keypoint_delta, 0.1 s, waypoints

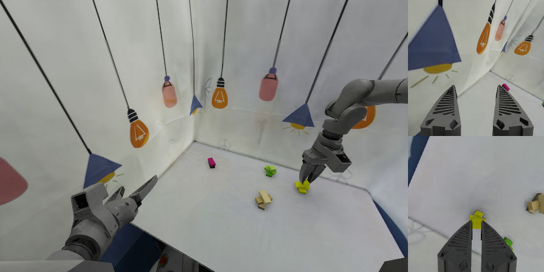R 463 525 431, 0 100 0, -100 0 -3, 26. L -235 417 328, 0 38 93, 95 -30 12, 119. Base. Camera 588, 0 55 84, 100 1 0

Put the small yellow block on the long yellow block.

R501498501488501501512501502 L500500500 B500500500
